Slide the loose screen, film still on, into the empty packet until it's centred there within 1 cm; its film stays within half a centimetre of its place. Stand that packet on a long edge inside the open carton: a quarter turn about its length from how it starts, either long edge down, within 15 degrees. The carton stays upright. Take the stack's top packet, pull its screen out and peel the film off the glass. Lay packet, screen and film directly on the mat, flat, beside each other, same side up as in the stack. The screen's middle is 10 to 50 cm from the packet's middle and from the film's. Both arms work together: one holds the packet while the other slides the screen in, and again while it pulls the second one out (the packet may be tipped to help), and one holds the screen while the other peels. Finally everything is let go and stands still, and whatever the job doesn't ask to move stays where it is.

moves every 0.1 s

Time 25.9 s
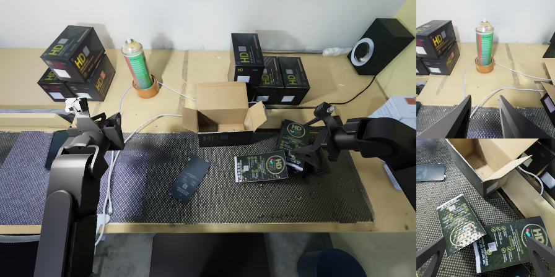C561 R566615314445575537555499583099e624580227 L439598321497533594600500503035e433604202

hold
hold
R488501497501493498500
R477503494502485496500
R468504495502482494500
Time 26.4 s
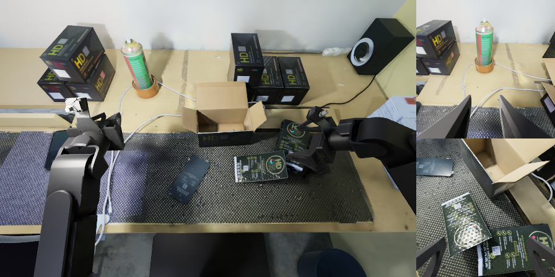C561 R561616312444577531544496590099e624580230 L439598321497533594600500503035e433604202

R468504496501483494500
R465504494501482495500
R463505494502482496500
R463504494502482496500
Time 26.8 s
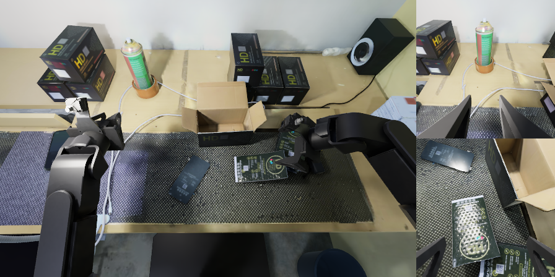C561 R551618309445581519521491597099e621581240 L439598321497533594600500503035e433604202

R464504494501482496500
R464505495501482496500
R465506496501482495500
R465506495501482495500
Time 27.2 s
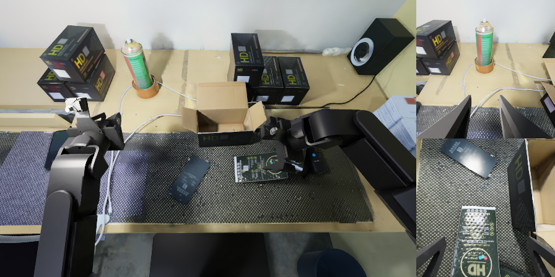C561 R539620306448585507495489599099e616583251 L439598321497533594600500503035e433604202

R465505495501482495500
R465505494501483495500
R464505494501482495500
R464505494501482495500
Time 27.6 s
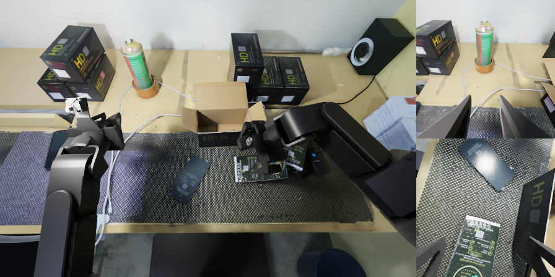C561 R528622303455589497470488595099e608584262 L439598321497533594600500503035e433604202

R464505495501482495500
R465506494501482495500
R465507494501482495500e474490540
R463510495500482495500e470488541
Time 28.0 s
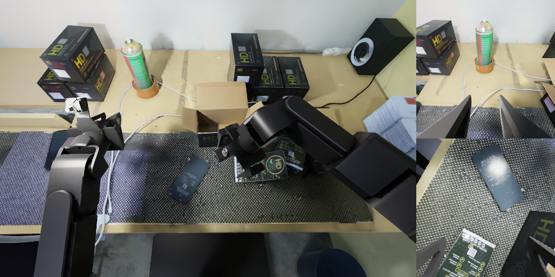C561 R516625300464593489447490584099e597583275 L439598321497533594600500503035e433604202

R466513497501481493500
R462516497501483494500
R460518495500483495500
R472512497500489497500e470489525
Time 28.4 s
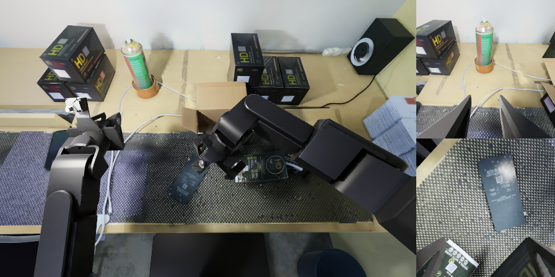C561 R503631298473595483429493570099e583582285 L439598321497533594600500503035e433604202

R474513500500491497500e472485526
R482515504503487494500
R473515499500489496500
R475506494499493499500
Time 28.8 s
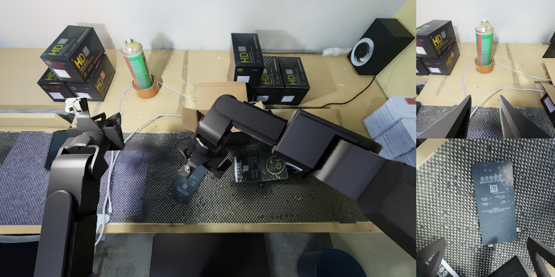C561 R495637299481596482419495559099e572578292 L439598321497533594600500503035e433604202

R484506496499495498500e482484518
R489509499500495497500e484477522
R493509505503493495500
R488505501501494498500
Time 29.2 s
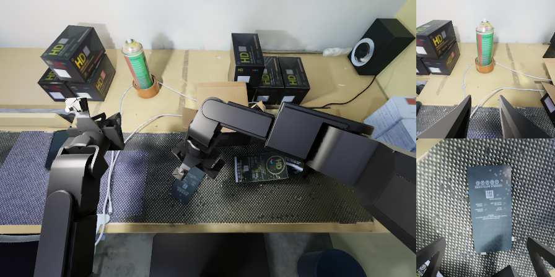C561 R492640299484597481416497554099e566573297 L439598321497533594600500503035e433604202

R486504497500495499500
R489503499501496498500e483481515
R490502501501496498500e483477518
R494502503502494497500
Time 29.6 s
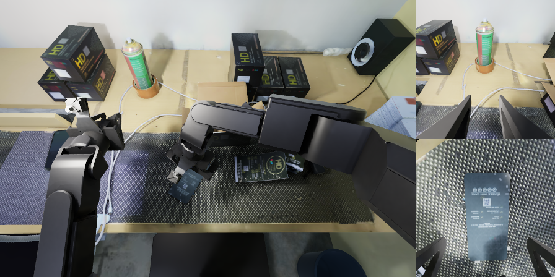C561 R489641298487597480413499550099e561569301 L439598321497533594600500503035e433604202

R491504501502496498500
R492503497
R494501497e492492505
R496500498e494492505
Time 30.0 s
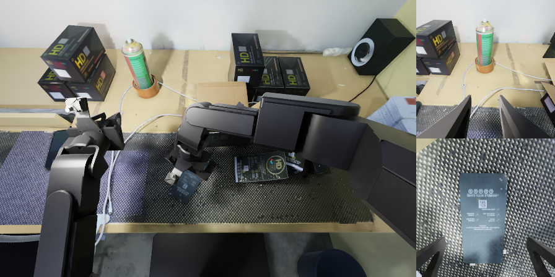C561 R487643298488597481412499548099e558567302 L439598321497533594600500503035e433604202

R499498500
R497498501
R497498500
R496498500
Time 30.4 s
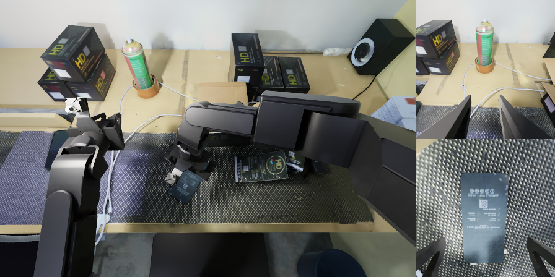C561 R487642298488597481412499548099e558566303 L439598321497533594600500503035e433604202

R497498500
hold
hold
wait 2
R504509504499501500500
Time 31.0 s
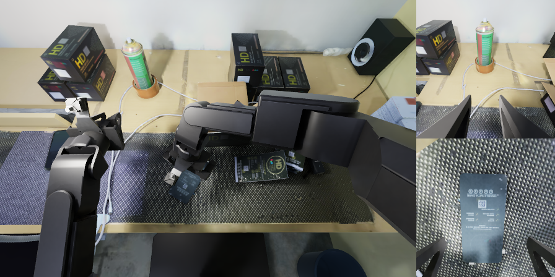C561 R487643298488597480412499547099e557566303 L439598321497533594600500503035e433604202

R507516506
R511518508
R509515506
R508511506500502499500
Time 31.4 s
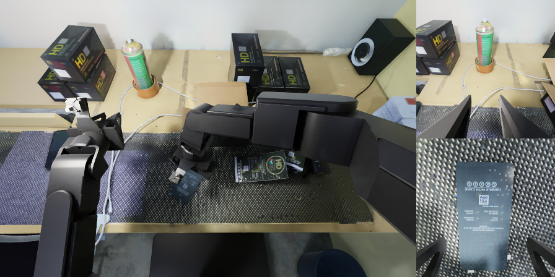C561 R489649300488597480412499548099e556565303 L439598321497533594600500503035e433604202

R508509505
R505506503e500494503
R505507501e498495503
R504507501
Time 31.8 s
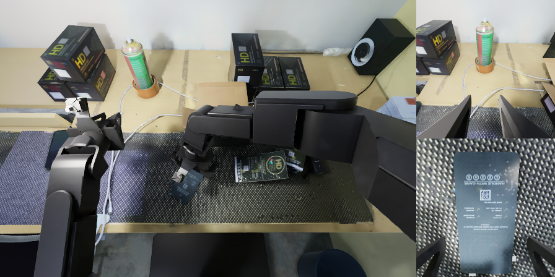C561 R490651301488597480413500549099e556564304 L439598321497533594600500503035e433604202

R502507501
R501505499
R499504498
R500505498
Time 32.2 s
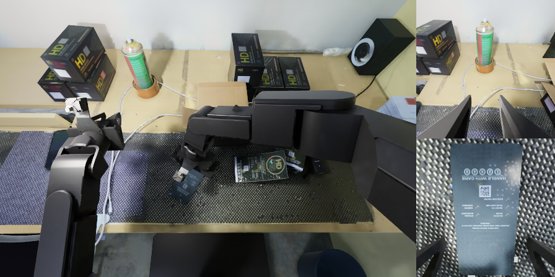C561 R491653302488597480413500549099e555564304 L439598321497533594600500503035e433604202

R500505497
R500503497
R499502497
R499502497
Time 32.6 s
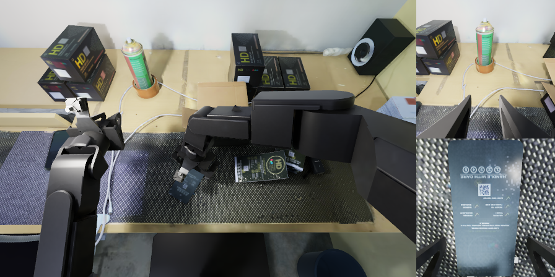C561 R491653302488597481413500549099e555564304 L439598321497533594600500503035e433604202

R499502497
R500501497
R500501497
R500501498
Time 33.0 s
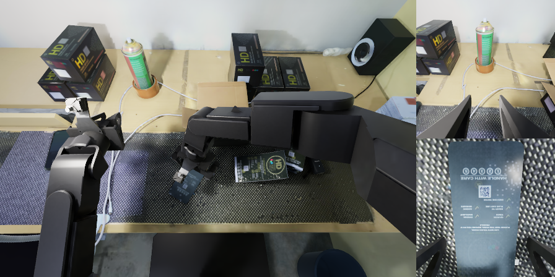C561 R491654302488597480413500549099e555565303 L439598321497533594600500503035e433604202

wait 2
R500501499
R500502499
R500502499
hold
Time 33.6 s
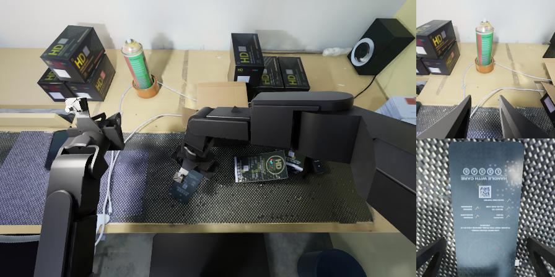C561 R490654302488597480413500549099e555565303 L439598321497533594600500503035e433604202

R501502499
hold
hold
hold
hold
R501502499
R501502499
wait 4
R500502499500500500460
R501502499500500500460
R501500499500500500460
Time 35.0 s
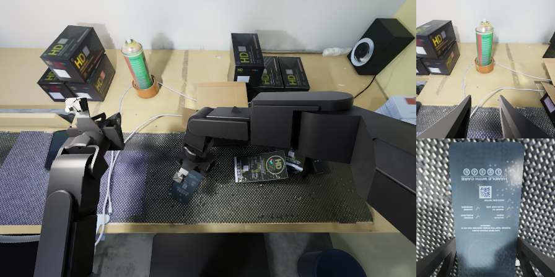C561 R490654302488597480413500549072e554565303 L439598321497533594600500503035e433604202

R501500500500500500460
R501499499500500500460
R501500500500500500460
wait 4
R501489498
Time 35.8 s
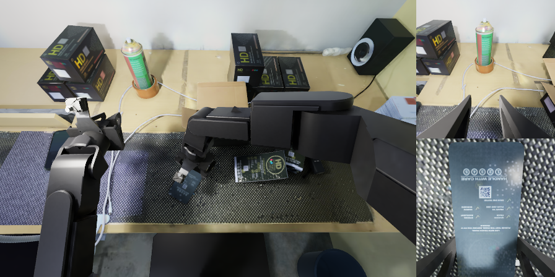C561 R490654302489597480413500549072e555565303 L439598321497533594600500503035e433604202

R501479495
R500467490
R501460491500503503490
R500466494500503504490
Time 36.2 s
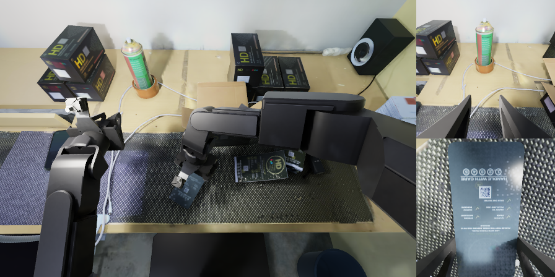C561 R492645296492598481413502549072e561565303 L439598321497533594600500503035e433604202

R508469498501504503490
R520468503502507501490e533485504
R523470507503507502490e535481505
R530471512504506499490
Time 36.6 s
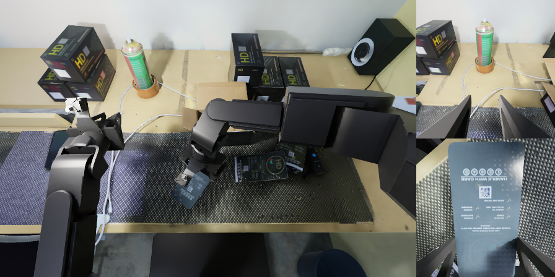C561 R498635296490598483418501557072e571562304 L439598321497533594600500503035e433604202

R531473508504506498490
R534474505504506498490
R523481505503504499490
R522480506503504499490
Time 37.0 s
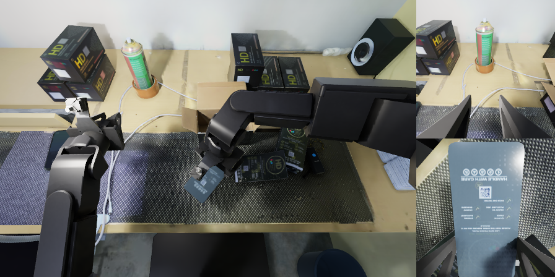C561 R508629297491599487423502564072e583557304 L439598321497533594600500503035e433604202

R525476505503506498490
R535472508504506498490
R526480508503504499490
R522480505503504499490
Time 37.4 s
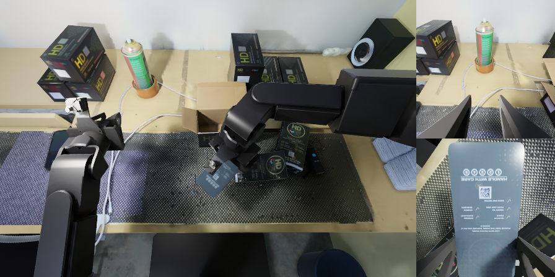C561 R518622299494599491429502570072e592551303 L439598321497533594600500503035e433604202

R524476503503506498490
R534471506504507498490
R537472508505508498490 L512506493501503504500
R533473505504508498490 L524512487502505507500
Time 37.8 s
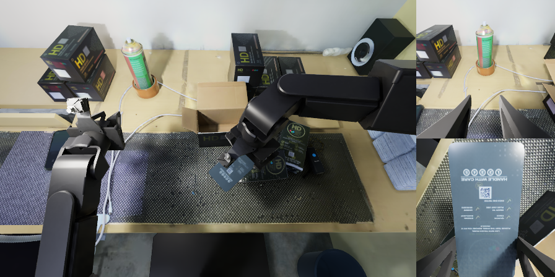C561 R529615300497600495437502577072e602544300 L440598321496530595600505502035e434603200

R531472504504507498490 L534520480500508507500
R531472506505508498490 L536521479500508507500
R531473506505509498490e526465490 L533519481501507508500
R530474505505509498490e524463490 L535520482500508507500
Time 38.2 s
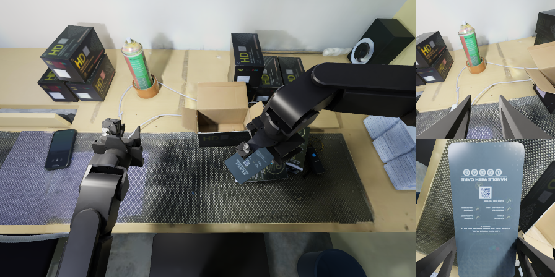C561 R540607302500600501447500585072e612536296 L453603314502527596598517493035e437602193

R530474505505508496490 L535522482500508508500
R529477502504509497490 L533523482500507508500
R528479501504509497490 L534523481499507507500
R528478503505510497490e519470485 L535522482499507507500
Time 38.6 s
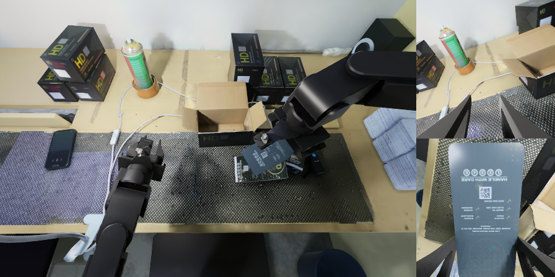C561 R551601303506600505459498591072e620527291 L466609309509525596594530484035e440601189

R526478503505510497490e516468486 L535520484500507508500
R526478503505509496490 L536520484500507507500
R525481501504510497490 L537519484500507507500
R525481501504511497490 L537519485500507508500
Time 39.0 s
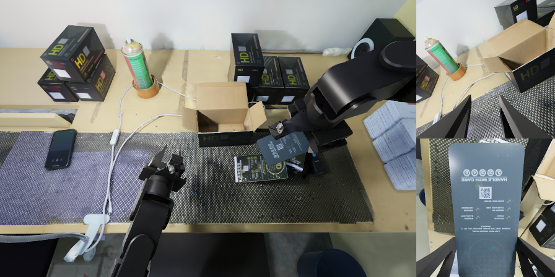C561 R560595304513599509473494596072e625519286 L479614305514523596587543477035e443601187

R525480503505511497490e514473483 L538517486499507507500
R524480503505510497490e512471484 L538516487499507507500
R526479502505509496490 L539515487500507507500
R525481500505511497490 L540515487500507506500
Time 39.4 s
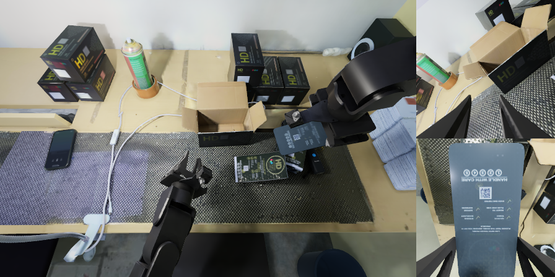C561 R569589306520597513487489599072e629512281 L493617301520523595580553471035e447602187

R515487499503507499490 L540514488500507507500
R504491499e500481497 L540513489500506507500e507504510
R499494500e496479503 L540512491500506507500e506505513
R501492501 L542511492502509508500
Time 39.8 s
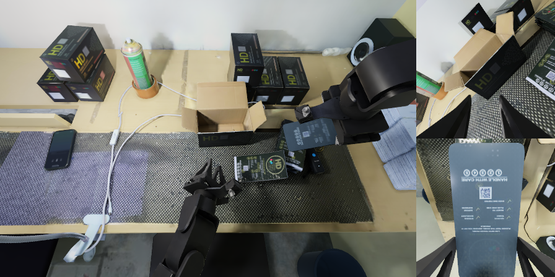C561 R573588306522597514492488599072e630507279 L508621298525524594571562465035e451603190

R497495500 L540510494502507507500
R496495500e498492502 L527508495500504504500e502505515
R496495502e497491502 L527508495500504504500e500505517
R499496502e497492502 L516505498502505505500e492505518
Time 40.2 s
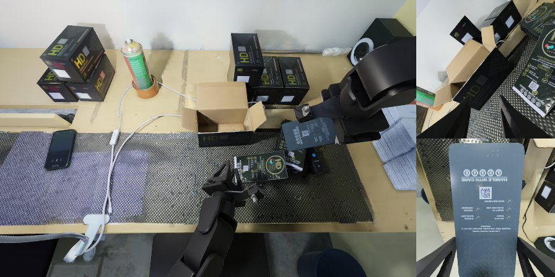C561 R572587306521597514491487599072e630506279 L519622297528524593565566463035e454605195

L522510494501506506500
Re499496501 L514508495500504505500e494503515
L522509494500505506500
Re499497501 L516505497501504504500e496504517
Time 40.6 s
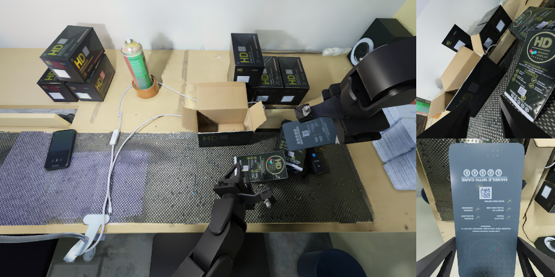C561 R572587306521597514491487599072e630505279 L526624295531525592559571461035e453606201

L522509495501505506500
Re499498501 L516507495501504504500e498503517
L522509494501505506500
Re499498501 L517506496501504504500e500503517
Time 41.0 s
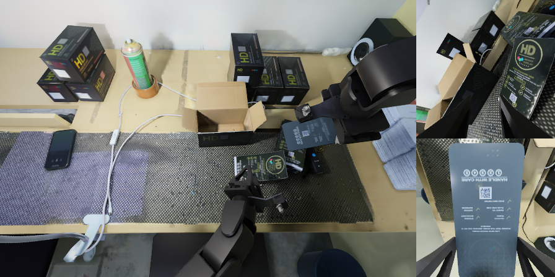C561 R572587306521597514491487599072e629505280 L533625294533525591553574460035e454608206

L522509495501505505500
L529508494502506507500
L524507495501504506500
L523505495500504504500
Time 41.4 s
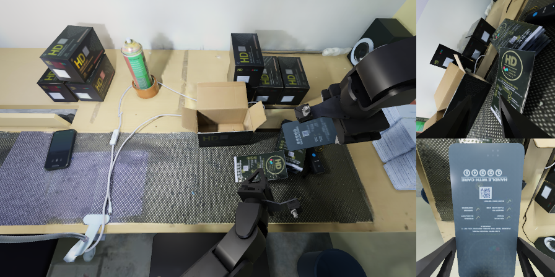C561 R572587306521597514491487599072e629504280 L542627293536526590546578459035e458608211

L519506497501504505500e506501517
L519506497501504504500e506501520
L518504498502504504500
L513504497501502503500
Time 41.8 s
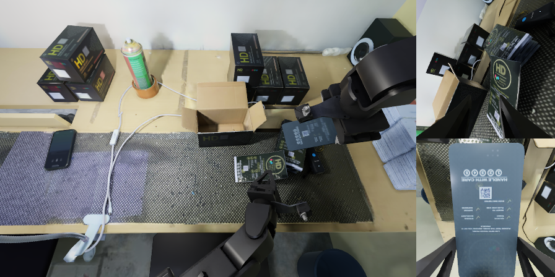C561 R572587306521597514491487599072e629504280 L548628292538527588541581458035e460609216

L512504496500502503500
L510503498500502502500e502500513
L509502499501502502500e501500516
L509503499502503503500
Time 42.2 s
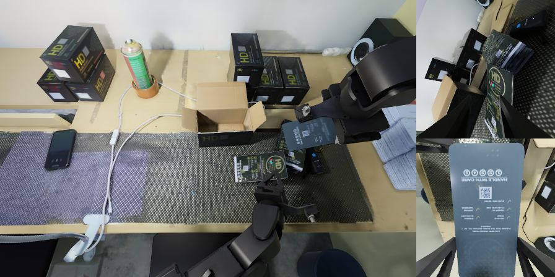C561 R572587306521597514491487599072e629504280 L552628291539527588538582457035e462609219

L506505498501502503500
L504505498
L504501500
L503500500
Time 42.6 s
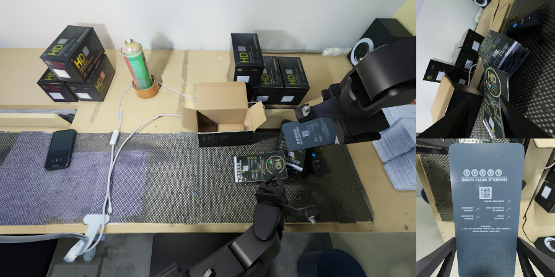C561 R572587306521597514491487599073e629504280 L553630291540528587537582457035e462609220

L502500500
L502501500
hold
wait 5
L501511504
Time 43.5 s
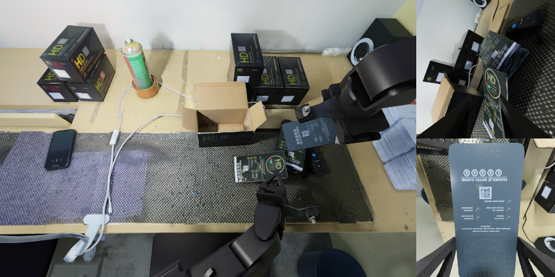C561 R572587306521597514491487599073e629504280 L553630291540527587536583458035e463609221

L502523508502500500500
L500532511
L498535512500499502500
L496527517e507498522
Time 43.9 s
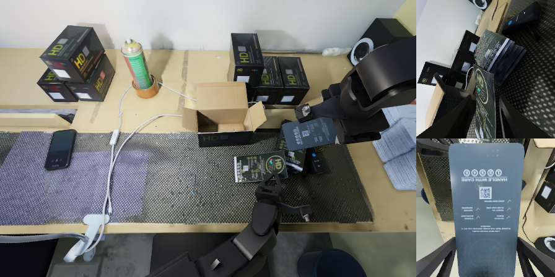C561 R572587306521597514491487599073e629504280 L555639295540524588537584460035e466609225

L497522519e506498525
L500510520
L500508515
L500506512
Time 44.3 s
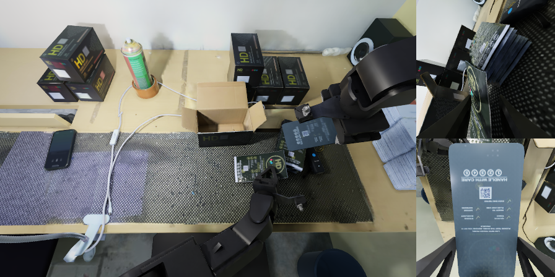C561 R572587306521597514491487599073e629504280 L555643301541524588535585460035e468608232

L497504509
L494500507503497500492e501498510
L493496503507495499492e502498509
L497497500508497500485
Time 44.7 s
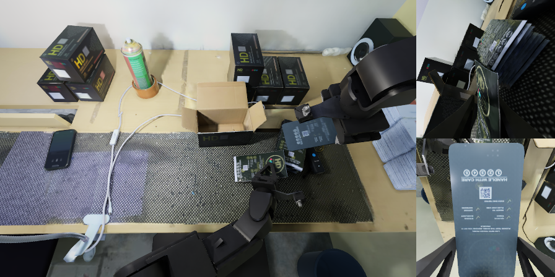C561 R572587306521597514491487599073e629504280 L553641304537517591538587468025e469607236

L496499498508497501490
L497498498508496500485
L497498498507496500491
L498502498503498501488
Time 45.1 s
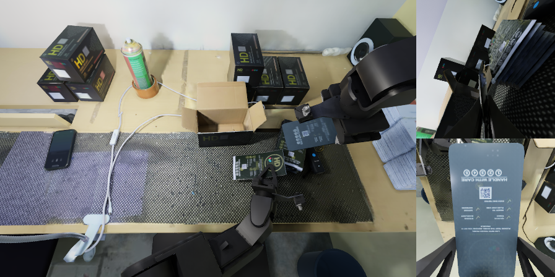C561 R572587306521597514491487599073e629504280 L553639303532506594540590480006e472607236

L498503499500499501493e499499505
L498502500499500501494e498499505
L498502501500501500494
L495502501500499500494
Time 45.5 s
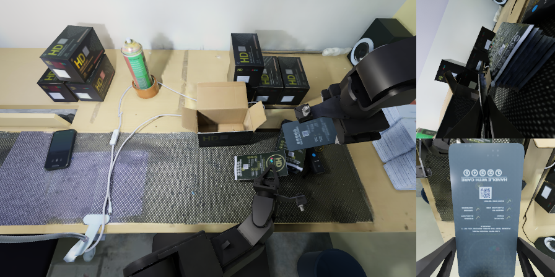C561 R572587306521597514491487599073e629504280 L554638303533506594540590481006e473607237

L495503501
L496503500
L497502500
L497502500
L497502500
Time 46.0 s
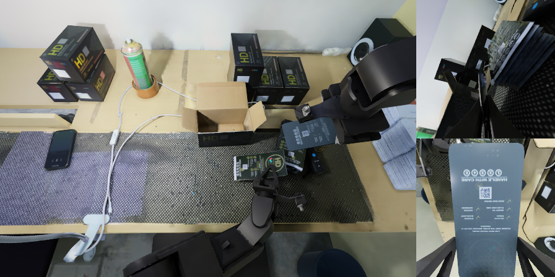C561 R572587306521597514491487599073e629504280 L553639303532506594539590481006e473607237

L497502500
hold
hold
L498485500
L496469499
